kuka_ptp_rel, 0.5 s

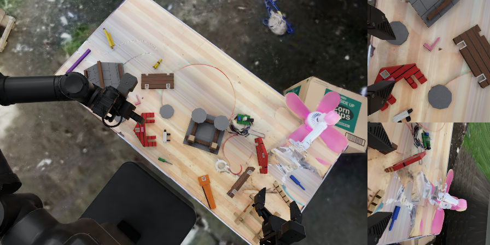R joints 5 -14 -21 -138 12 75 48, 473 -354 131, 76 19 -61, 23 -97 -2, 108. L joints -92 76 -103 -118 159 36 72, 355 275 91, 0 -1 -100, 14 -99 1, 77. Camera 342 -12 985, 14 11 -98, 62 -78 0

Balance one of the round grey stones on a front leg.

L: PTP_REL {A1 -0.22, A2 7.06, A3 -0.28, A4 1.89, A5 -4.23, A6 9.86, A7 -4.15}
L: GRIP(78.2)
